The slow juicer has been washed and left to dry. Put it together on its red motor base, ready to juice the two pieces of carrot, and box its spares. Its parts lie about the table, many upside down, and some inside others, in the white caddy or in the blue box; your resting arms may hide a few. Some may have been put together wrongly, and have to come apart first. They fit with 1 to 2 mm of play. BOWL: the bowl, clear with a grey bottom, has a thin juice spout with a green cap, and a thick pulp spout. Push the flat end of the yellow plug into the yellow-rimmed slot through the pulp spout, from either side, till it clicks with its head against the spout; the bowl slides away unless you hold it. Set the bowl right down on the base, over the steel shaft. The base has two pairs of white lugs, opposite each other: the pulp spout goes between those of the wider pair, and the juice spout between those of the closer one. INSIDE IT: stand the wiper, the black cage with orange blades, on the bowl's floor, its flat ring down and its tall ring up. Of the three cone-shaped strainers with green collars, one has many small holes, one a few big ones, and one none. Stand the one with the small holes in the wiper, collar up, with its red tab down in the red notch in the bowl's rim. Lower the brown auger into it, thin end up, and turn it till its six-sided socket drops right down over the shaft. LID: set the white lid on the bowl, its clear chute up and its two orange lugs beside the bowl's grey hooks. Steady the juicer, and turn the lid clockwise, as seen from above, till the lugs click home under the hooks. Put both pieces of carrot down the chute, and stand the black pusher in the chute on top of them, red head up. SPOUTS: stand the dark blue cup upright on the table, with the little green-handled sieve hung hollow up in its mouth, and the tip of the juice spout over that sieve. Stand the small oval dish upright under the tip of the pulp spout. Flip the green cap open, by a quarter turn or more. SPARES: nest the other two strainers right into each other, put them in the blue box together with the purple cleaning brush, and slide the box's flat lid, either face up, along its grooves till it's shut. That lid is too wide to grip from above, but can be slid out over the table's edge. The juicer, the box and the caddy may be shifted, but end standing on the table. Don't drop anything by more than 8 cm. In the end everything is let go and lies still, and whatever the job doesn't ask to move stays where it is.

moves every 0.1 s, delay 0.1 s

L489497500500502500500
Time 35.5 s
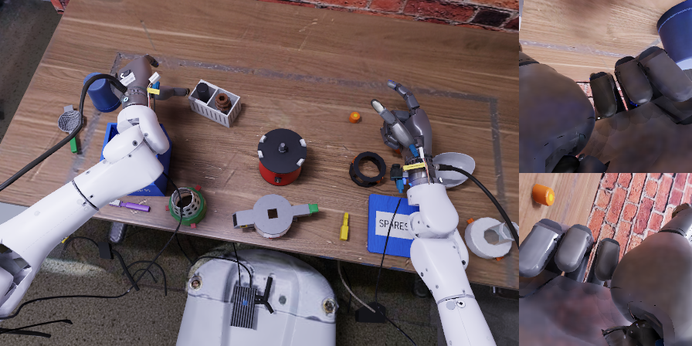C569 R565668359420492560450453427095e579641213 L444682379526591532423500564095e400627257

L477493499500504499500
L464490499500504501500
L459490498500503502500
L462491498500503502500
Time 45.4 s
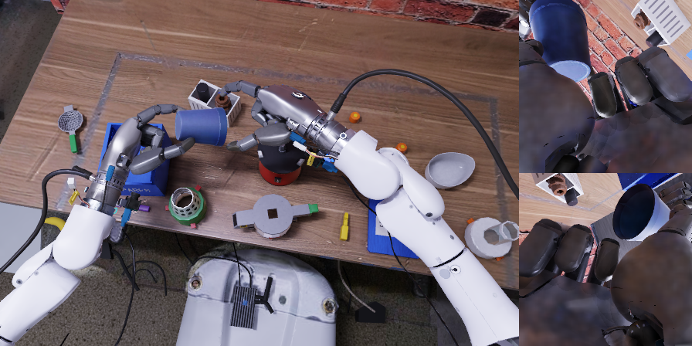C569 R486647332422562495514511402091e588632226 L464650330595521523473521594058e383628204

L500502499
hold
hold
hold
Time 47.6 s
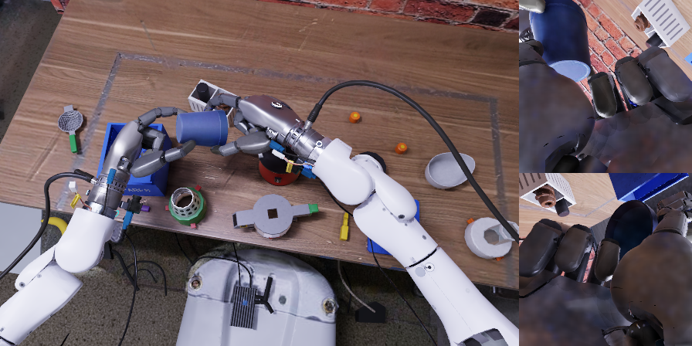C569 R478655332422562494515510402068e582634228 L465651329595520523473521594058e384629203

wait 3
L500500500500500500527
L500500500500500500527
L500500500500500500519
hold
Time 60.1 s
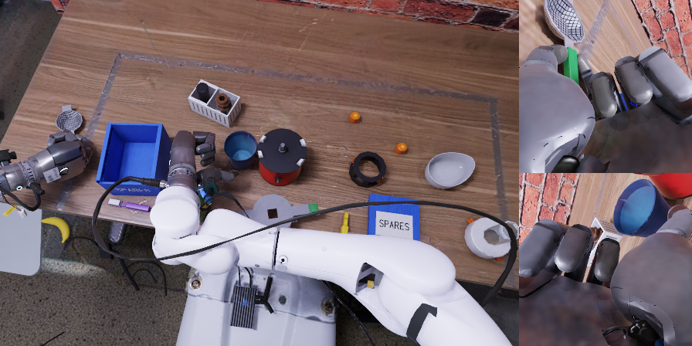C569 R480678331574548547554499416087e549621258 L382699350473534590596500529010e373613229

L500500500
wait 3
R506492508497500502500 L500487500500502500493
R513483515495500504500 L500473499500503500493
R524468526496501505500 L501455498500508501493
R531462530496501506500 L503448494500513501493
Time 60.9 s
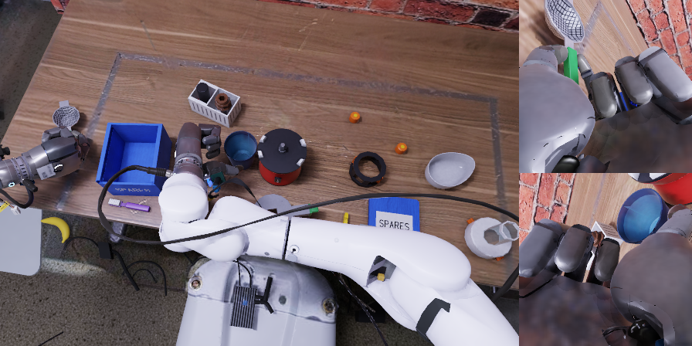C569 R484675334572553544554496416087e553618259 L382692350477535591597499525010e371609229

R538459530498501506500 L513449491500514502493
R542459527499501505500 L523453489500514502493
R538468517499501504500 L531467486499513502493
R533474511500501503500 L530480487499510502493
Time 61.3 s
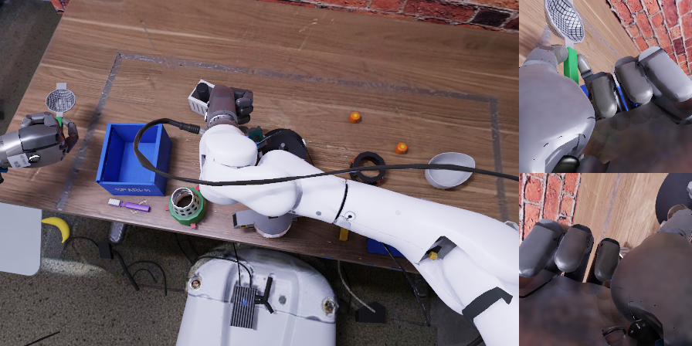C569 R499661344569560541553496416087e568610262 L389671347493534594600499508010e366594228

R530480506 L530486487499509501493e498495491
R520487504e521485499 L520491491499506500493e499507489
R522490499501500501500e523486496 L522490494500504499493
R528491494 L529489494501505499493
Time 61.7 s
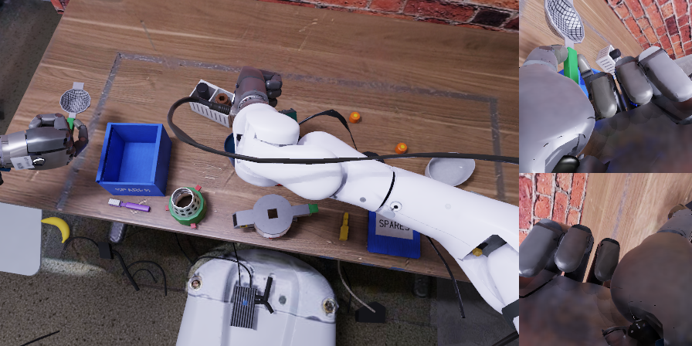C569 R510654346568561540553497415087e578605261 L399666343503535593600500497010e365590226

R535492492501501500500 L535488491501507500493
R522494495 L522494493500504500493
R519499489501500500500 L524496493500504500493e500507496
R523503482502499499500 L530496492499505500493e501508497
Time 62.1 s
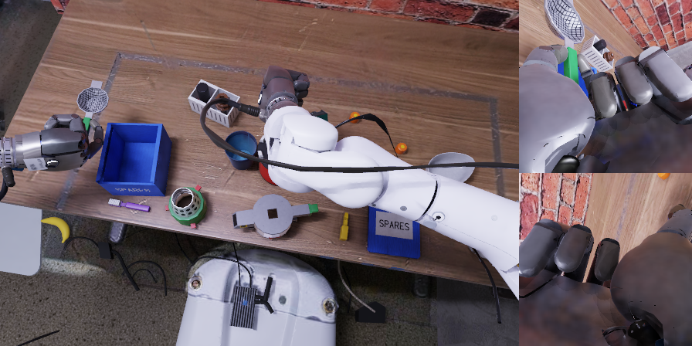C569 R523651343569560541552499415087e590602255 L411663340510535593599501489010e365590225

R530505479502500498500 L537491493500506499493
R518505484e518495486 L525492497501504500493
R514509482501499498500e516497486 L525497496501504500493
R517511477502498497500 L531498494500505500493e501505503
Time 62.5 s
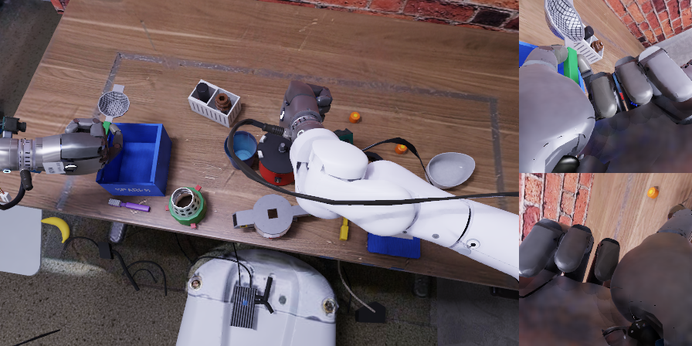C569 R531652337570557542552500415087e597602249 L421661338515535592599500484010e365591224

R521516470501499496500 L538498491500507500493e502507504
R512513478 L525496496501504499493
R506512483500499497500 L525498497501503499493
R506510484502499496500 L531502494500504500493
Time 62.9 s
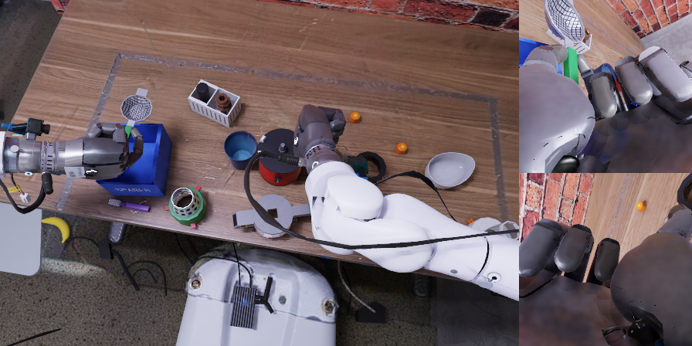C569 R538655329572552545553500415087e603602241 L433660336521535591597500478010e365593226

R507514480501499496500 L538502491500506500493e503510508
R504511485 L524500496500504500493e503514503
R501507493 L526499497501504499493
R499503498 L532501496501504500493
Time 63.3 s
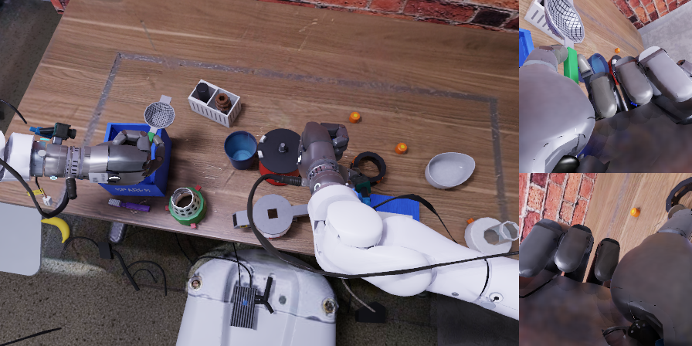C569 R540658324574548547554499416087e604604238 L444662333526535590596500472010e366596228

R499502499 L538503493500505500493
R499502499 L525500497501504499493e505515506
R499502499 L525501498501504499493e507517506
R499502499 L531505496500504499493
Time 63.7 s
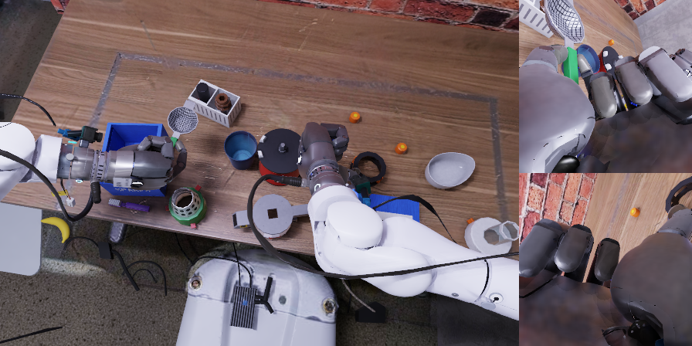C569 R540658324574548547554499416087e604604238 L455664331531535588594500467010e368600232

L538505494500505499493
L526501497501503499493
L526503498501503499493
L527508497500504500493
